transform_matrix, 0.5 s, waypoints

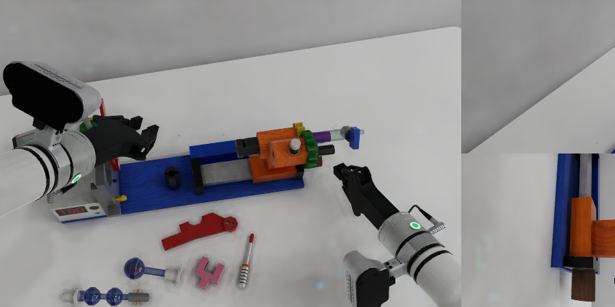R 428 -170 46, 87 25 -42, 40 12 91, 0. L 488 123 154, 56 -49 -67, -64 -77 2, 21. Camera 110 55 785, 45 -7 -89, -15 -99 0
right matrix: -0.279 0.403 0.872 0.428 0.960 0.121 0.252 -0.170 -0.004 0.907 -0.421 0.046; gripper: 0.000
left matrix: 0.525 -0.640 0.561 0.488 -0.414 -0.768 -0.489 0.123 0.744 0.025 -0.668 0.154; gripper: 0.021

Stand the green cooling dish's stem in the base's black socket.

right matrix: -0.276 0.403 0.873 0.428 0.961 0.123 0.247 -0.171 -0.007 0.907 -0.421 0.045
left matrix: 0.640 -0.413 0.648 0.524 -0.287 -0.911 -0.296 0.207 0.712 0.004 -0.702 0.161; gripper: 0.022
